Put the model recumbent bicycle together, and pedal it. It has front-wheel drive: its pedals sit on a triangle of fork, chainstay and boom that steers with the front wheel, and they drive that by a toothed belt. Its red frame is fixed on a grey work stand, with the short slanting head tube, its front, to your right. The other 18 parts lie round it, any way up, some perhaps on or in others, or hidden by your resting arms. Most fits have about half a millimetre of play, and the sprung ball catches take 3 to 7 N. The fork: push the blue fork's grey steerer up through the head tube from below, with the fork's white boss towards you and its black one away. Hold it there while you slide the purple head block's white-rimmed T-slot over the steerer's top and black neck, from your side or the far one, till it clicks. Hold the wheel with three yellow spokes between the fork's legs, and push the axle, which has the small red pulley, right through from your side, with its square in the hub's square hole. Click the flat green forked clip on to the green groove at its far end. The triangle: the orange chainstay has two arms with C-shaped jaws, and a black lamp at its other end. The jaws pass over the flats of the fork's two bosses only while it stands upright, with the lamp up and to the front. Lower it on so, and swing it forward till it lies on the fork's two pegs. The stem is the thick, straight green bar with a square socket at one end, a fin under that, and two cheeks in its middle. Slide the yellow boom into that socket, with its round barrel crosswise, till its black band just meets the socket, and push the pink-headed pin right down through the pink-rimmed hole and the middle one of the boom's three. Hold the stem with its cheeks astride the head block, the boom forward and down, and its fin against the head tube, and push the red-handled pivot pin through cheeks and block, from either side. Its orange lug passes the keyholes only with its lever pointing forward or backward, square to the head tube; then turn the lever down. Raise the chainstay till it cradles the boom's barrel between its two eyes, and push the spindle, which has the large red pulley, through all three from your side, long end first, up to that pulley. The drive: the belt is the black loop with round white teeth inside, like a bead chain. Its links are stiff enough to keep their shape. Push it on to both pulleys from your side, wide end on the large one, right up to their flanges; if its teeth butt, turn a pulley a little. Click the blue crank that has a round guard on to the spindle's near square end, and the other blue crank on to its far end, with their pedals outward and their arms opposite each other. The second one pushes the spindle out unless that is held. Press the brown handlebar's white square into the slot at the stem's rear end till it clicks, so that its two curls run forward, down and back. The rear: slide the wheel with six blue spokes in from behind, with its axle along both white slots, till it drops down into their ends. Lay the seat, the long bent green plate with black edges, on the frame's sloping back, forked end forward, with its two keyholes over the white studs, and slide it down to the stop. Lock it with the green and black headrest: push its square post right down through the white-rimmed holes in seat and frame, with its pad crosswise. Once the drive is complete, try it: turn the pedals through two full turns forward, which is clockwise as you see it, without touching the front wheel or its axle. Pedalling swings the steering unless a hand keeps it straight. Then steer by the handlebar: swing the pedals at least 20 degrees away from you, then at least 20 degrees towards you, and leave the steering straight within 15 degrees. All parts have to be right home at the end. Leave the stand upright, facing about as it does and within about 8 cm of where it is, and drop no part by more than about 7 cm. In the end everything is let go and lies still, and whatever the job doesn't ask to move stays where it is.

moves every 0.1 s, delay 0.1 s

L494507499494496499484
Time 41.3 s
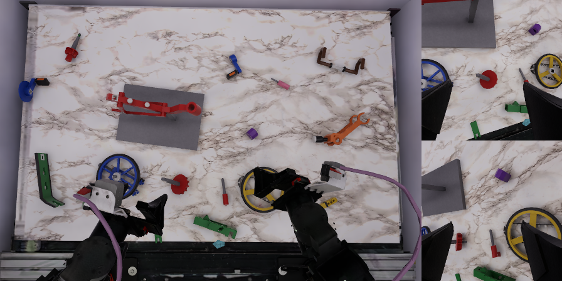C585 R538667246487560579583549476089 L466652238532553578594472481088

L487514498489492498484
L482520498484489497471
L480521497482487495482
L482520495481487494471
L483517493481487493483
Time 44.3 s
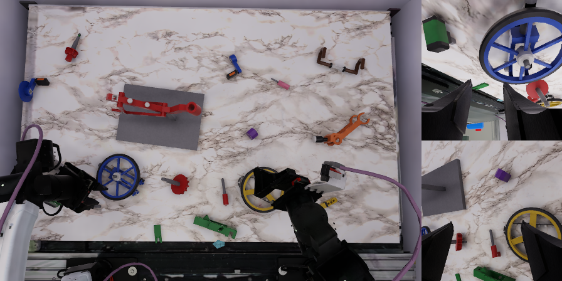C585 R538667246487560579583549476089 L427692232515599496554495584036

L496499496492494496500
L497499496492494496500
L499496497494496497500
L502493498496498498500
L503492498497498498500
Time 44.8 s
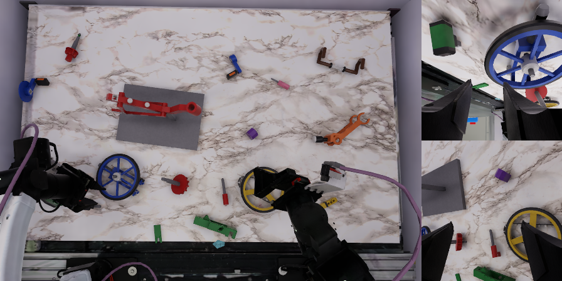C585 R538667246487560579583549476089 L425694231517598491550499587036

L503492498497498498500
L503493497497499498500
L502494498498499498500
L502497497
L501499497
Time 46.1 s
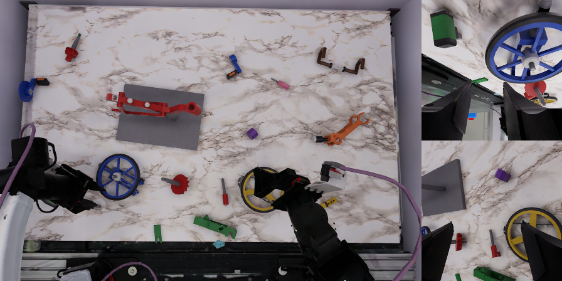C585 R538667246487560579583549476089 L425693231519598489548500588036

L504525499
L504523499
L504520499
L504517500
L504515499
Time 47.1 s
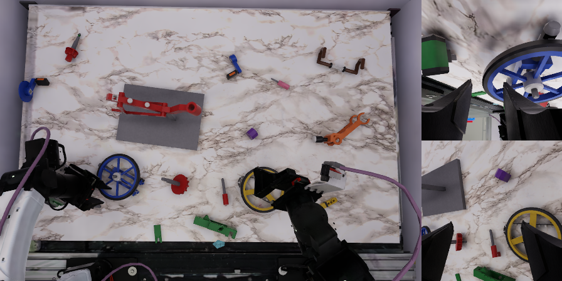C585 R538667246487560579583549476089 L426702231519598490548500588036

L503507498
L503507497
L503506496
L503506496
L503505496
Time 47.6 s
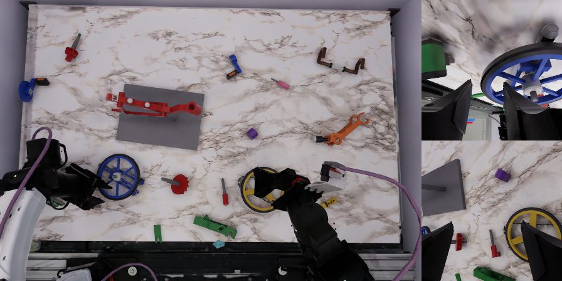C585 R538667246487560579583549476089 L427703231519598490548500588036

L501503498
hold
hold
hold
L500500499500500501465
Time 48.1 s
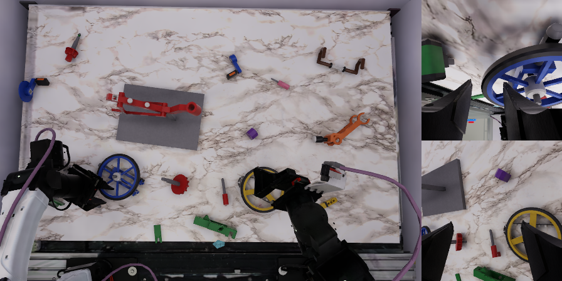C585 R538667246487560579583549476089 L427704230519598490549500587036

L500500499500500501465
L499500499500500501477
L499499500500500501488
L499499500500500501488
L499499500500500501488
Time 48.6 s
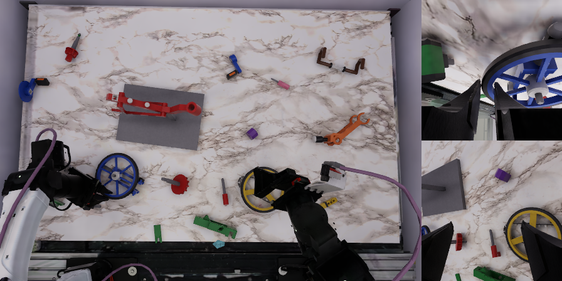C585 R538667246487560579583549476089 L427704230518598489549500587014

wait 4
L499484501
L499469501501501500490
L495468514508501500490
L492471528517502500490
L488478536523503500490
L486482542526504500490
L483481549529506501490
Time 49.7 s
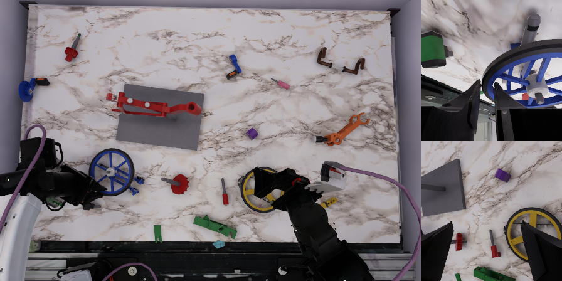C585 R538667246487560579583549476089 L425698235515599499549493587014

L483478554532507501490
L482475555534508503490
L482472555534509504490
L481470554534510505490
L481468554534510506490
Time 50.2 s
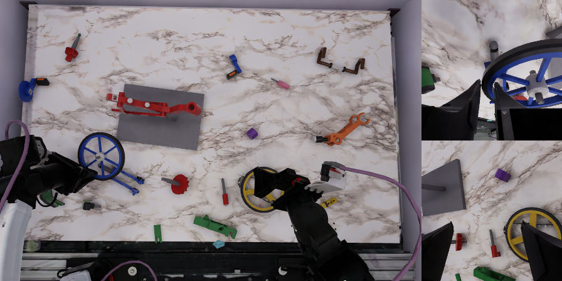C585 R538667246487560579583549476089 L419695247513596524554473580014

L480466553534511507490
L479464553535511509490
L480462551535512510490
L480461550534512511490
L480461547533512513490
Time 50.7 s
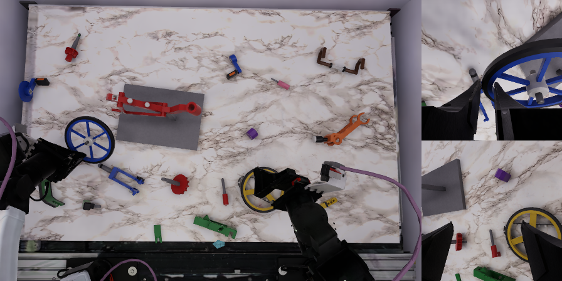C585 R538667246487560579583549476089 L413689260508587549562457566014

L481461545533512514490
L481461543532513515490
L482460541532513516490
L482460539532513517490
L483460538532513518490
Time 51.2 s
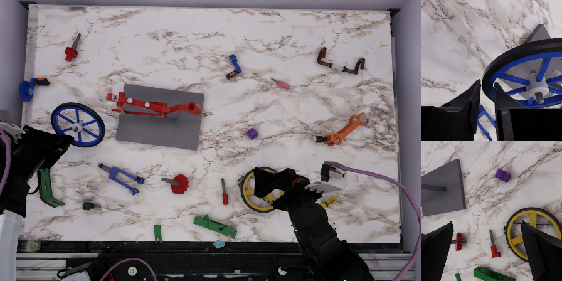C585 R538667246487560579583549476089 L407683271504573568574452548014

L483459537532513519490
L484456537532512520490
L485456536531512521490
L486456534531512521490
L487457533531512522490
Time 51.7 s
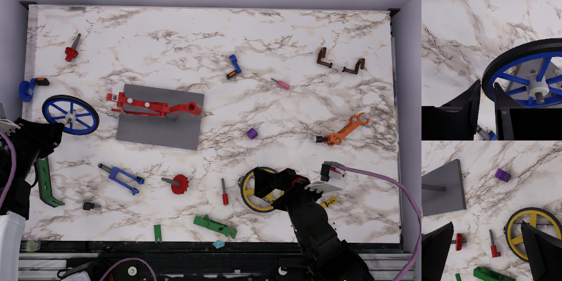C585 R538667246487560579583549476089 L403678279501557582585456529014

L488459532530512523490
L490463531530512524490
L492466530529512524490
L495472529528512524490
L498476528527512524490
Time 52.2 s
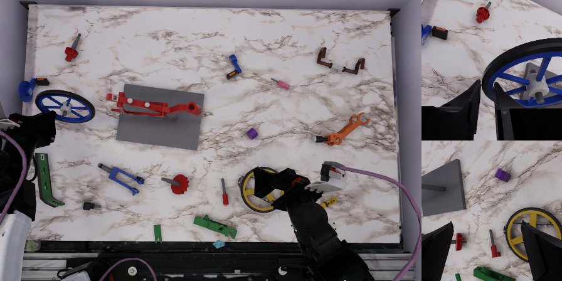C585 R538667246487560579583549476089 L400674286500537593595470512014

L502478527528512525490
L504480525528512525490
L508481522526511523490
L511481520525511522490
L511480517524510519490
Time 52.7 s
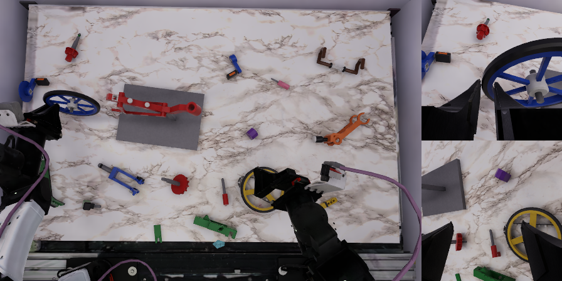C585 R538667246487560579583549476089 L401679291503523597599487499014

L511480514522509517490
L509479511519507514490
L508478509517506513490
L508477508516506511490
L508481507515506510490
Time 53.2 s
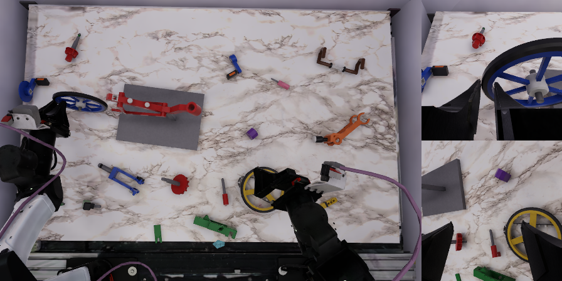C585 R538667246487560579583549476089 L403681294507513599600498493014

L508486505514505509490
L508488505513505509490
L508485504512505508490
L505481505512504508490
L504478505512504507490
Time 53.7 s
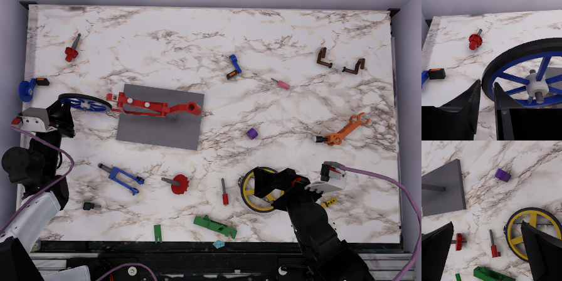C585 R538667246487560579583549476089 L405683294509511599600501491014

L503478504511504506490
L504481504510504506490
L504482503509504505490
L503483503509503505490
L502486503507502504490
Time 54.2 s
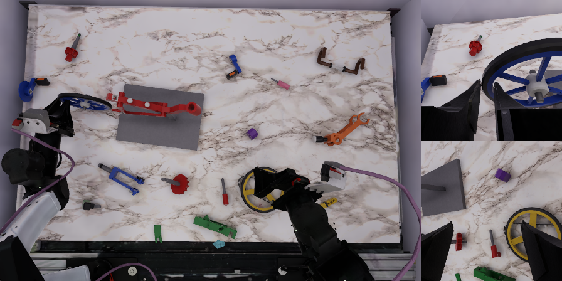C585 R538667246487560579583549476089 L406681295511506599599505489014

L501489502506501503490
L500492501503500501490
L500496501
L500499500
hold
